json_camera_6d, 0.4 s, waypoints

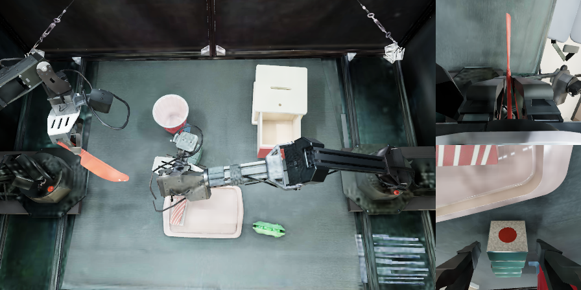R -85 60 1043, 17 -18 97, -95 -31 11, 63. L -331 9 841, 12 76 63, 15 62 -77, 5. Camera 1031, -1 -32 -95
{"right": {"position": [-0.085, 0.060, 1.043], "rotation": [-0.276, 0.935, 0.220, -0.946, -0.305, 0.110], "gripper": 0.063}, "left": {"position": [-0.331, 0.009, 0.841], "rotation": [0.981, -0.191, 0.042, 0.153, 0.617, -0.772], "gripper": 0.005}}

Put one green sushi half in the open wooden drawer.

{"right": {"position": [-0.084, 0.061, 1.044], "rotation": [-0.272, 0.937, 0.219, -0.946, -0.302, 0.117], "gripper": 0.063}, "left": {"position": [-0.331, 0.009, 0.841], "rotation": [0.981, -0.187, 0.047, 0.154, 0.618, -0.771], "gripper": 0.000}}
